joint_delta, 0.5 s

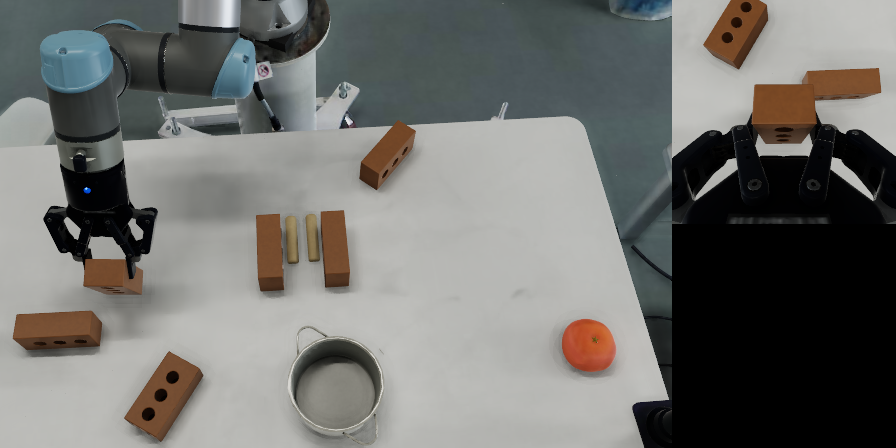R joints 108 -106 -121 -13 91 -5, 610 67 112, 46 17 -87, 41 -91 4, 53. Camera 842 485 973, -43 -17 -88, -40 92 2

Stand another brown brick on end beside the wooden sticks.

R746487418695368670459
